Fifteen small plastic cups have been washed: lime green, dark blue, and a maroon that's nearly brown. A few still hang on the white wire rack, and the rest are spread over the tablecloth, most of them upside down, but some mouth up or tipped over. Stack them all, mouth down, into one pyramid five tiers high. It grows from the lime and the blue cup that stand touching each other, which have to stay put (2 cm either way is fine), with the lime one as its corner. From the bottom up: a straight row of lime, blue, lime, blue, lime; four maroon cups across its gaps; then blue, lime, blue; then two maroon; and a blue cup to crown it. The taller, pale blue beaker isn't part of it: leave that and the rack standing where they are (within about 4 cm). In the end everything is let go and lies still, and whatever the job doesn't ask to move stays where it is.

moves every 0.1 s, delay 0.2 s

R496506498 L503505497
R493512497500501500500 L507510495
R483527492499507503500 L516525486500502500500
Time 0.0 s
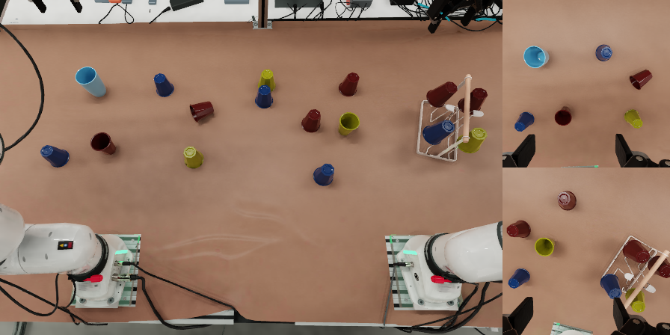C571 R621655394501599487597503525087e636598286 L383645400502600491600498497088e378600292

R474541489499513505500 L525537479501504500500
R465552483496524510500 L536552467502510499500
R460557478494532514500 L543561456503514499500
R460558475491538516500 L545567448503519498500
R463556474490540516500 L545569444504522498500
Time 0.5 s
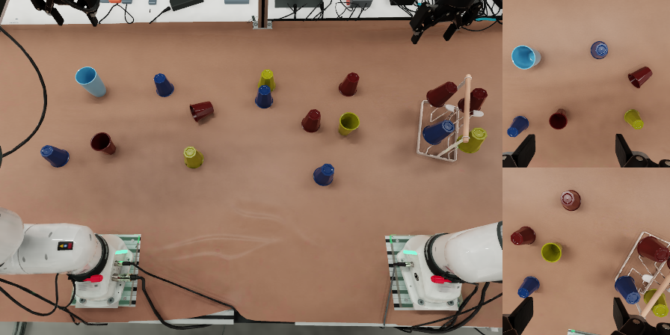C571 R613668393494599484599508511087e636598286 L390657398501600490600498491088e379599288

R467555474487541516500 L543569444504524497500
R470554475485541515500 L542569445504524497500
R473556477482540515500 L542568447504524497500
R476558481480540514500 L542567449504524497500
R479561486477539513500 L543566451504524498500
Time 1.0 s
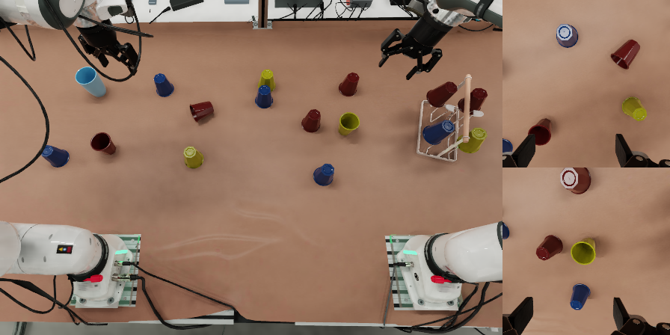C571 R599691386467592477589523461087e636598287 L408684383500600493593498464088e382595274

R482565491475537513500 L543565452504524498500
R485568495473535512500 L543565453504524498500
R488570498471534512500 L542564454504525497500
R491568501474528509500 L542564455503524498500
R493566503478523508500 L542565457503523498500
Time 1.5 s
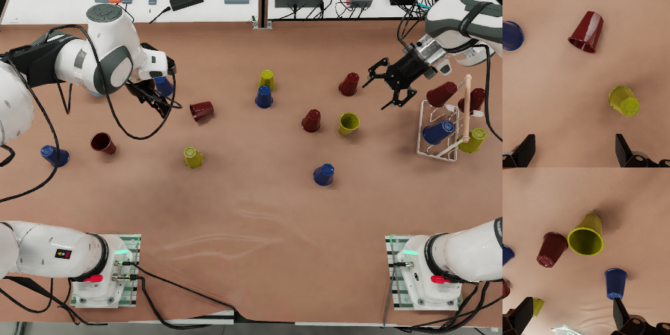C571 R591715379441576473558516420087e636601295 L425711367498600496578499437088e384595269

R495551505486515505500 L540561462502518498500
R496536507492510503500 L537557467501514498500
R496516510497505502500 L526543477500509499500
R495502512500503502500 L518531486500505500500
R495494512501503502500 L509516495
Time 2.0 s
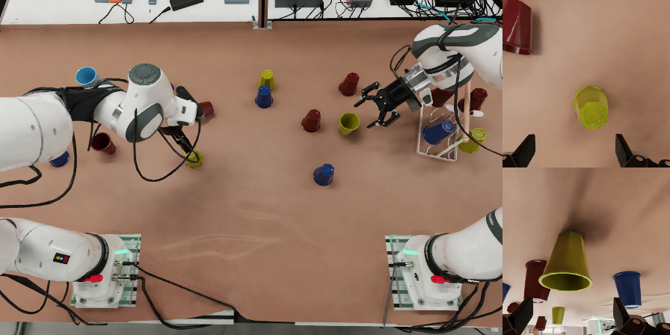C571 R590738377430565470538499408087e634610311 L440734351500600499561499421088e388596272

R496493511501502502500 L504506500
R496494509 L502500502
R496495507 L501498502
R497495506 L501498502
R498497503 L501498502
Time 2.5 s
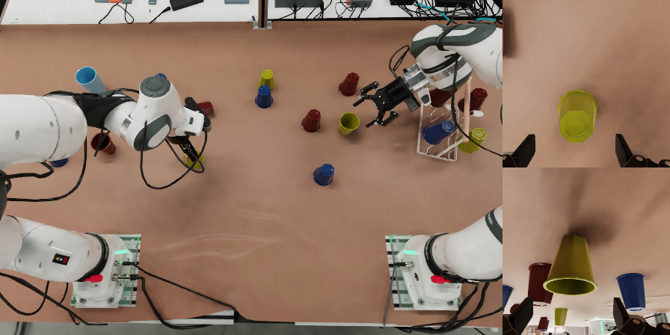C571 R590739379429565471537499407087e634611312 L443740348501600498559498419088e390597278

R499498501 L501498501
hold
hold
hold
hold
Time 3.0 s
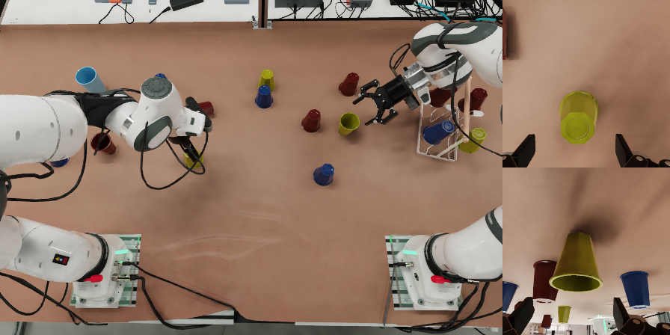C571 R589738380428564472536500407087e634611312 L443740349500600499558499419088e390597278

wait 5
R497506499 L499507500
R493512498 L500514500
R487529495 L501528499
R482545494 L502541498
R481552493 L502544497
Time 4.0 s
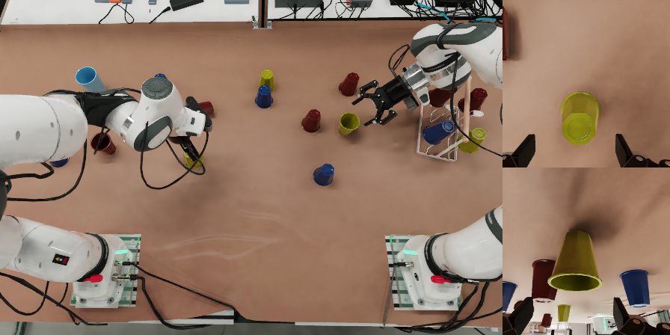C571 R588739379428563472536499407087e634612313 L443740350499600500558501419088e390597278

R483553493 L502541497
R488542495503499498500 L501529498
R492530499503499498500 L501518500
R496516502504499498500 L501510501
R499507503504499499500 L501506502
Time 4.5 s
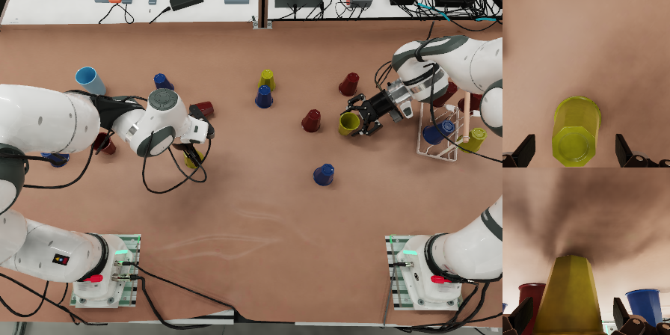C571 R582754376427562471535497406087e631618320 L444751348499600500558500419088e392600287

R500503503504499499500 L501505502
R501503502504499499500 L501505502
R501503501503499499500 L501506502
R501503500503499499500 L502505501
R501503499503499499500 L502505500
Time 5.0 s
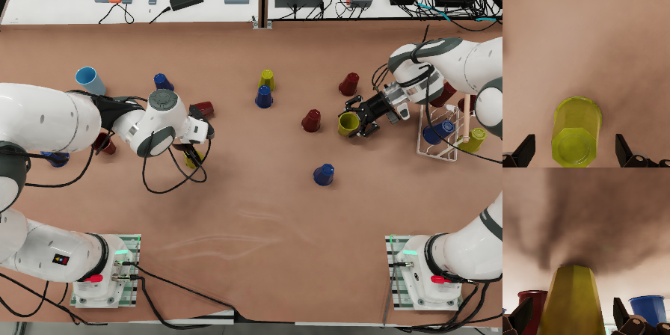C571 R581756377427563472535498406087e630620322 L443751349500600500558500419088e392600288

R501503499 L502503500
R501502497
R501501497
R502501496
R502500497
